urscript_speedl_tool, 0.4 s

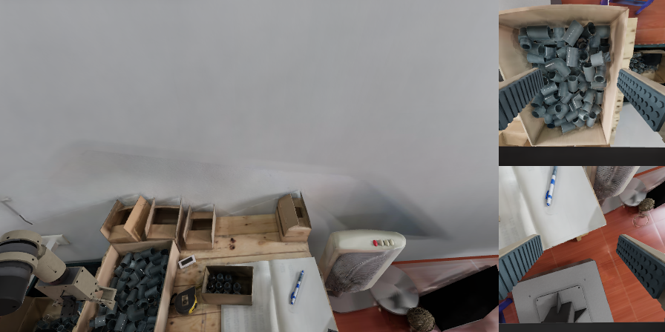R 181 716 148, 13 88 45, 96 0 -29, 76. L -404 690 223, 0 100 0, -100 1 -4, 76. Base. Head 0 42. Camera 854, 0 66 75, 100 0 0

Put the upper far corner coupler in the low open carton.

speedl(in_tool([0.000, 0.000, 0.000, 0.00, 0.00, 0.00]), a=5) # right
rq_move(0) # right
speedl(in_tool([0.000, 0.000, 0.000, 0.00, 0.00, 0.00]), a=5) # left
rq_move(0) # left
set_base([0.050, 0.005, -0.016])
set_head([0.00, 0.00])
